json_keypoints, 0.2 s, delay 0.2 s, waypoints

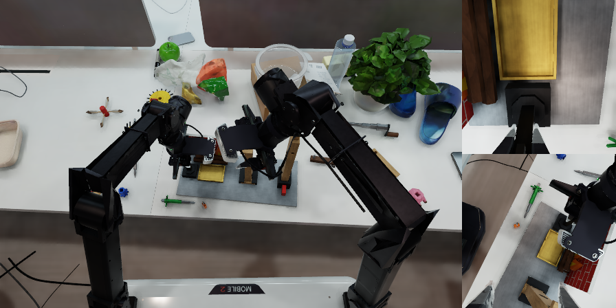R 300 -10 271, -1 60 -80, 94 29 20, 45. L 389 142 74, -1 -13 -99, -99 12 0, 12. Camera -20 -14 863, 48 3 -88, -2 -100 -4
{"right": {"points": [301.8, -82.3, 367.3, 269.8, -19.4, 264.9, 330.4, -0.8, 277.9]}, "left": {"points": [390.3, 157.5, 193.4, 372.9, 143.7, 74.4, 404.6, 139.8, 74.5]}}

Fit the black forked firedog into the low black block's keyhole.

{"right": {"points": [301.8, -82.0, 367.5, 269.1, -19.5, 264.8, 331.7, -0.7, 278.0]}, "left": {"points": [385.8, 158.2, 193.2, 378.9, 140.2, 74.4, 398.6, 143.4, 74.4]}}
